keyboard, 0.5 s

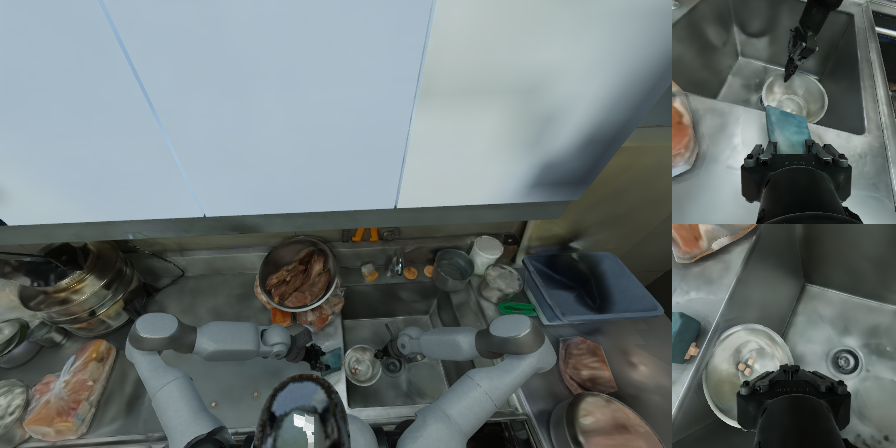R 145 1253 431, -32 93 17, 88 22 43, 2. L -37 1191 383, 59 81 3, 25 -15 -96, 39. Camera 1569, -1 73 68, 100 1 0

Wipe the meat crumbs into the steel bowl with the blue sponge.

R> x2 L> d15 r29 s9 q1 x14
